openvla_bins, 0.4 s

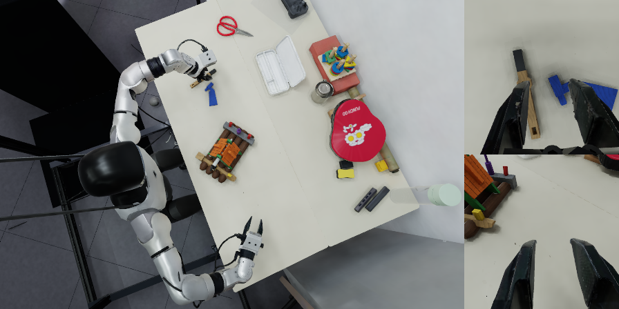R 82 231 893, 28 -80 53, 95 29 -5, 30. L -97 -325 1036, 46 -5 89, 42 89 -17, 36. Camera 1040, 0 -19 -98

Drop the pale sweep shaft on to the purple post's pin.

128 128 128 128 128 128 97 124 118 138 128 125 110 115
